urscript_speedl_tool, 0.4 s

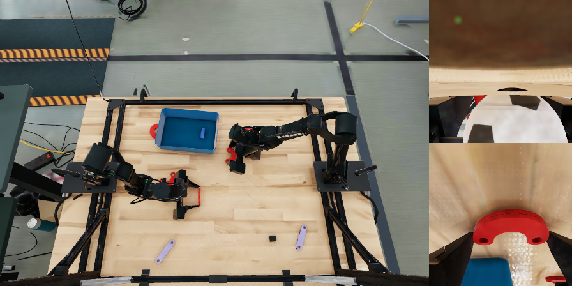R 71 1021 392, -49 87 6, -13 0 -99, 71. L -62 1023 217, 89 45 2, -2 0 100, 72. Camera 1036, 1 92 40, 100 -1 0

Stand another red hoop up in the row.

speedl(in_tool([-0.025, 0.010, -0.038, 0.03, -0.01, -0.19]), a=5) # right
rq_move(158) # right
speedl(in_tool([0.000, 0.000, 0.000, 0.00, 0.00, 0.00]), a=5) # left
rq_move(157) # left
